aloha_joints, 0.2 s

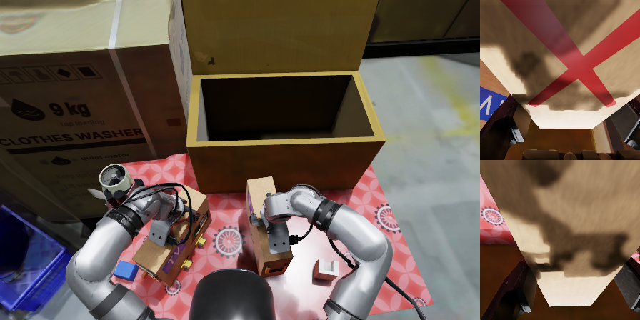R joints -115 -55 97 2 -9 -41 58, 302 -70 162, 25 6 -97, -16 99 2, 72. L joints -135 65 -129 4 56 -53 1, 326 154 158, 33 -17 -93, 46 89 0, 72. Camera 3 0 899, 55 1 -83, 0 -100 0
[-2.363, 1.140, -2.252, 0.073, 0.971, -0.917, 0.022, 0.90, -2.007, -0.952, 1.684, 0.037, -0.164, -0.710, 1.011, 0.90]

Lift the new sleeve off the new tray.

[-2.363, 1.140, -2.252, 0.073, 0.971, -0.917, 0.022, 0.39, -2.001, -0.930, 1.641, 0.110, -0.323, -0.936, 0.873, 0.39]
